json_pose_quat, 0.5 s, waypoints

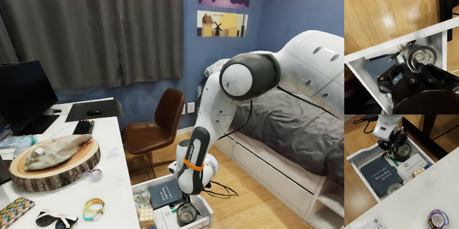R 507 172 -192, 1 0 -100, -93 36 -1, 29. Camera 9 467 525, 83 -39 -40, -43 -90 -2
{"arm": {"position": [0.507, 0.172, -0.192], "rotation": [0.004, -0.563, 0.826, -0.003], "gripper": 0.029}}

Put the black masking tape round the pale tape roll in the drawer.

{"arm": {"position": [0.499, 0.169, -0.099], "rotation": [-0.003, -0.563, 0.827, 0.001], "gripper": 0.087}}
